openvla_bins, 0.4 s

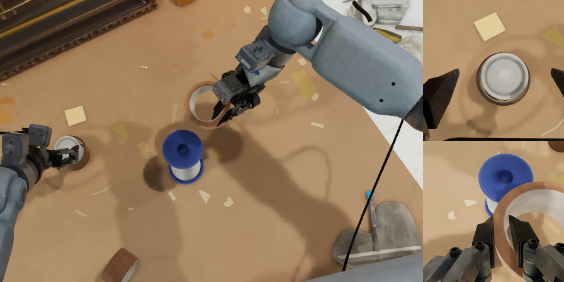R 13 -45 1023, -46 57 68, -63 -75 20, 17. L -361 7 1126, 8 -29 95, 99 14 -4, 90. Camera 1190, 0 -31 -95

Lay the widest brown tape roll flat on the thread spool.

106 138 122 110 112 138 0 128 128 128 128 128 128 228
